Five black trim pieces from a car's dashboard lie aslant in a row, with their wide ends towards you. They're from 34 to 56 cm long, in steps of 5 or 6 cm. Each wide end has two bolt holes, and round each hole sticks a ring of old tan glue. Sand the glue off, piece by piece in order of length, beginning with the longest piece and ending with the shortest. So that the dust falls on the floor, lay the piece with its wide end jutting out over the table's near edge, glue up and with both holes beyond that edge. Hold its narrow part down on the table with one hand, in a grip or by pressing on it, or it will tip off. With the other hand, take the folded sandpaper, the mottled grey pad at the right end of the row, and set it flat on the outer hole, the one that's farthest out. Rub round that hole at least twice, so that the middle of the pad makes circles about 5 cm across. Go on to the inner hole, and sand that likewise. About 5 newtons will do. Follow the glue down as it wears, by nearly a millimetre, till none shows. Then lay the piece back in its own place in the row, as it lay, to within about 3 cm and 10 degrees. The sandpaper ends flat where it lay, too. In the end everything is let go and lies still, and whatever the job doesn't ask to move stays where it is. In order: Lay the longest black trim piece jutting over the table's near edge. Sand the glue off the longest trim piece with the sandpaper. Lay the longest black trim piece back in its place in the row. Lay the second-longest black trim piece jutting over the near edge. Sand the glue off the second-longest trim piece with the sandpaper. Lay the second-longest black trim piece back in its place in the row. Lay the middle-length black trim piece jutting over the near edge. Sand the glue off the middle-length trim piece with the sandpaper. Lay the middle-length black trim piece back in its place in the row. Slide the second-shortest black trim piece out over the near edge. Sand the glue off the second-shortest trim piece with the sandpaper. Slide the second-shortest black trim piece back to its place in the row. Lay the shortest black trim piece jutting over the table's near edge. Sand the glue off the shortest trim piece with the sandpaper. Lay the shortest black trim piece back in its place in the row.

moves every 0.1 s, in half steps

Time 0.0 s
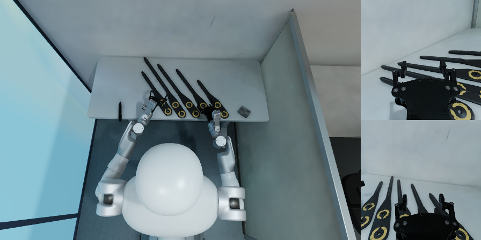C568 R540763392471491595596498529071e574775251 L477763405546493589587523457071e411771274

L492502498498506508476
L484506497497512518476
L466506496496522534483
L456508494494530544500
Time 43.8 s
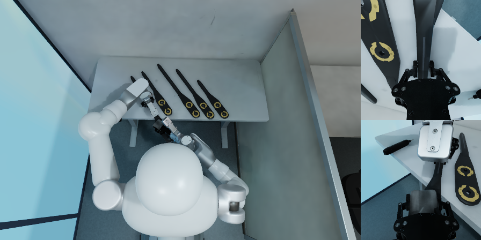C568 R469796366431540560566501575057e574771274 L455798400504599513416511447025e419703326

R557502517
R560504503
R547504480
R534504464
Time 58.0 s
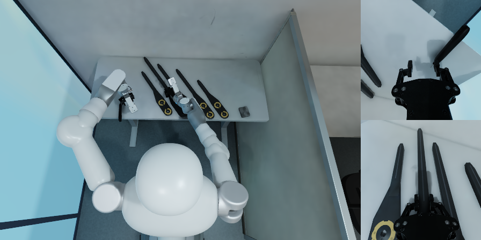C568 R482795430454551573585500553024e548745312 L425779395496600507416500446046e405691318

R498496500
hold
hold
R504504500
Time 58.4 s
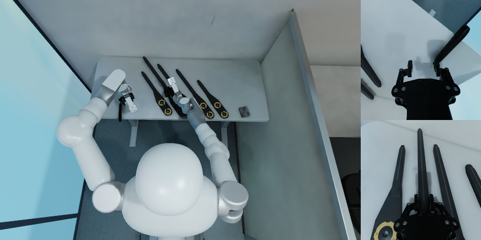C568 R481794430454550573585500553024e548745312 L425779395496600507416500446046e405691318

R504502500
R504502500
hold
hold
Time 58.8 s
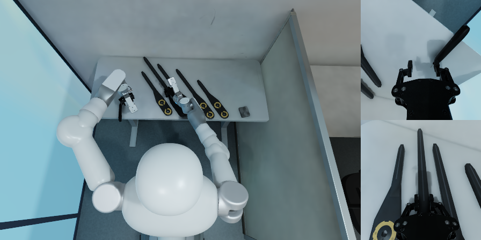C568 R482794430454550573585500553024e548745312 L425779395496600507416500446046e405691318

hold
R498506500500504500490
R498514498
R494518496
R498518498
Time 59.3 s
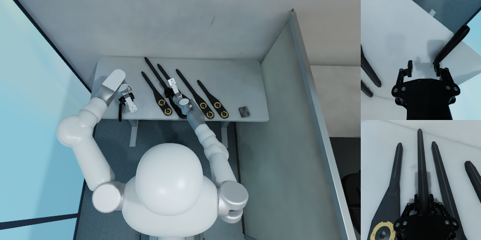C568 R482797430456550574586500551024e547746311 L425779395496600507416500446046e405691318

R498512498500500500519
R496506498500500500519
R496504498500500500515
R498504498
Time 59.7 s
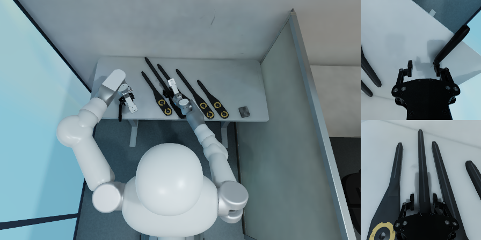C568 R482797430455550574586500551041e546746311 L425779395496600507416500446046e405691318

R500504498
R500506498
R500504498
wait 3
R500482500
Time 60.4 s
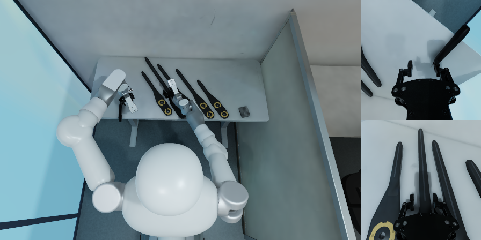C568 R482797429456550574586500551042e547746311 L425779395496600507416500446046e405691318

R500464500
R510452498
R520452495
R549474482500498500500
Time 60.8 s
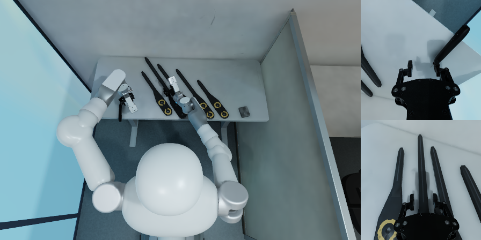C568 R484789428455550574586500552042e554748310 L425779395496600507416500446046e405691318

R573492471
R596508459500496500500
R598506453500494502500e606520457
R580506464
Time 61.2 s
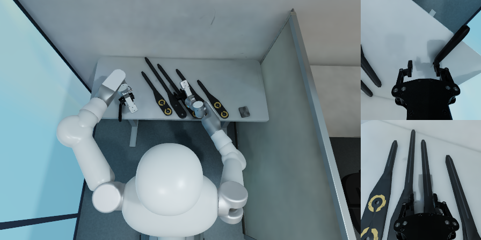C568 R502790421454550573585500553042e571752304 L425779395496600507416500446046e405691318

R553506475
R517500485
R508500496
hold
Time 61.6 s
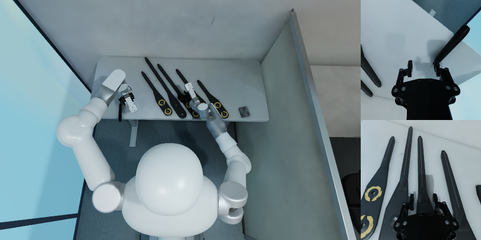C568 R507790418454550573584500554042e576753301 L425779395496600507416500446046e405691318

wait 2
R491506514
R479514529
R470520539
R470524543
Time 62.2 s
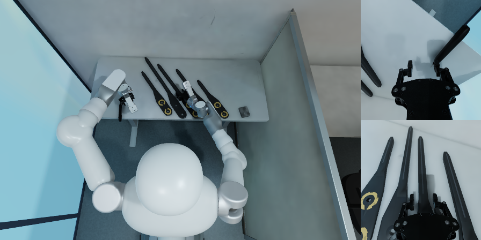C568 R503794424453550573584501554042e570751305 L425779395496600507416500446046e405691318

R480526533
R487526521
R494518510500498498470
R496506504500498500470
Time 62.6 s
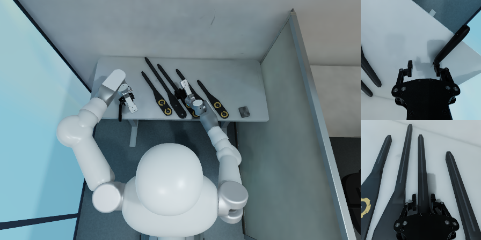C568 R500798428453550573584500554033e563749308 L425779395496600507416500446046e405691318

R500502500500500500479
R500500500500500500488
R500500500500500500488
R500500500500500500488
R500482500
R500462500
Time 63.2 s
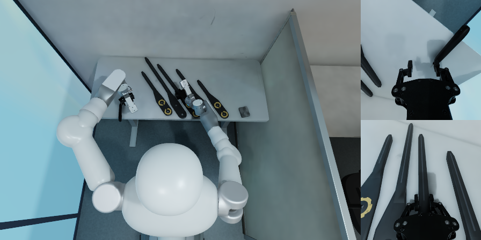C568 R500797427453551572584501555024e564749308 L425779395496600507416500446046e405691318

R492446494
R483442489
R456462460
R439484439
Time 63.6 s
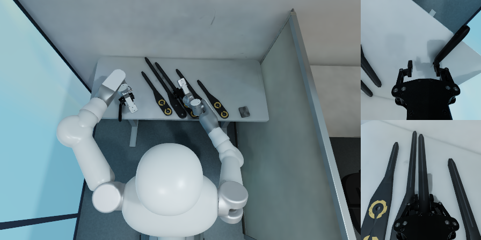C568 R495789422454551573584500554024e566751306 L425779395496600507416500446046e405691318

R416496416
R408494408
R397494401
R397494401500500502490
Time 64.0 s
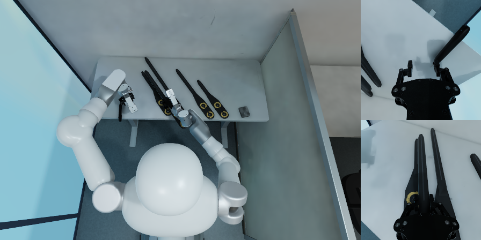C568 R478789404454551573584500553024e562760298 L425779395496600507416500446046e405691318

R401496403
R401494407
R426504427
R443510445
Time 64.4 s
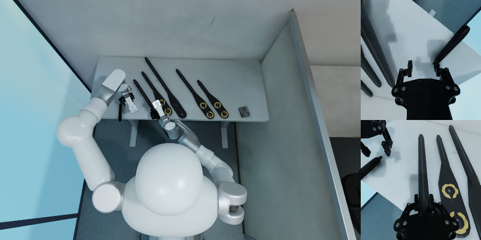C568 R461790388454551573584500554024e555766292 L425779395496600507416500446046e405691318

R475530473
R485542489
R498540498e508496508
R498526498e511492512
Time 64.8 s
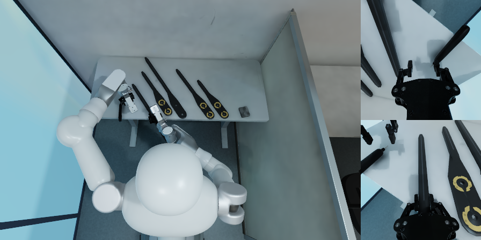C568 R458797384453551572584501554024e554767290 L425779395496600507416500446046e405691318

R502508506
R502502504
R504502502
R504502502
R504502502
R504502502
R504502502
R504502502
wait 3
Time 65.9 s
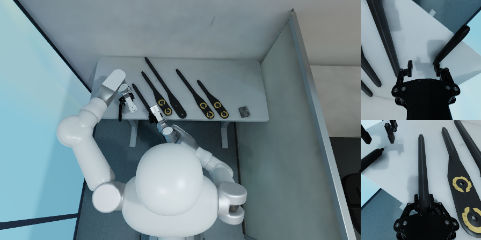C568 R458798385453550573584500554024e554766291 L425779395496600507416500446046e405691318

R502500500500502500519
R500498500500502500519
R498498498500500500515
R496498498
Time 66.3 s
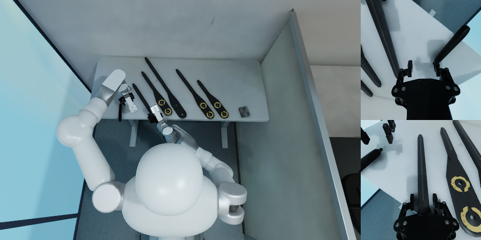C568 R459798385454550573585500553041e555766292 L425779395496600507416500446046e405691318

R496476498
R498454498e509488518
R514440499502500502529e525488517
R534446500504500502529
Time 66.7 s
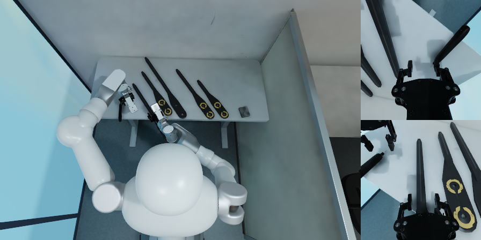C568 R461791385455551573585500553059e559765293 L425779395496600507416500446046e405691318

R578468496502504502519
R614486495502508502500
R636498494502508502500 L514504501502500498500
R636496490502508502500 L528510501
